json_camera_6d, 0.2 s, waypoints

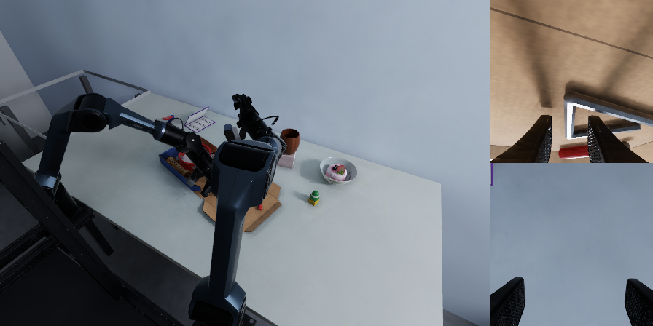R -19 -181 799, -42 -64 64, -23 -61 -76, 69. L -55 102 834, 54 76 36, 41 -61 68, 25. Camera 657, 0 -74 -67
{"right": {"position": [-0.019, -0.181, 0.799], "rotation": [-0.879, 0.465, -0.107, -0.231, -0.610, -0.758], "gripper": 0.069}, "left": {"position": [-0.055, 0.102, 0.834], "rotation": [-0.737, 0.218, 0.640, 0.409, -0.610, 0.679], "gripper": 0.025}}

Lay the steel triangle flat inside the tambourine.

{"right": {"position": [-0.019, -0.181, 0.799], "rotation": [-0.879, 0.465, -0.107, -0.231, -0.610, -0.758], "gripper": 0.070}, "left": {"position": [-0.052, 0.104, 0.835], "rotation": [-0.731, 0.211, 0.649, 0.418, -0.613, 0.671], "gripper": 0.026}}
